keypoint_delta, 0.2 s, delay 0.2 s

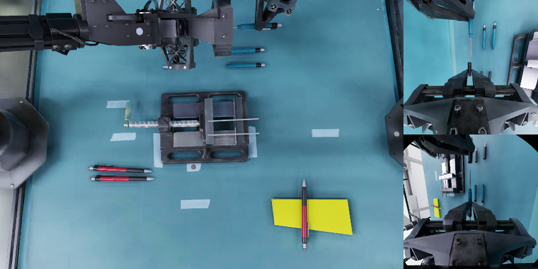R 94 656 380, -32 81 -48, -2 51 86, 9. L -41 659 371, 30 83 48, 2 50 -87, 8. Camera 782, -4 98 22, 100 4 0

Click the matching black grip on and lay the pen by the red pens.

R500500500500505508500496492 L515499496483500509484508494
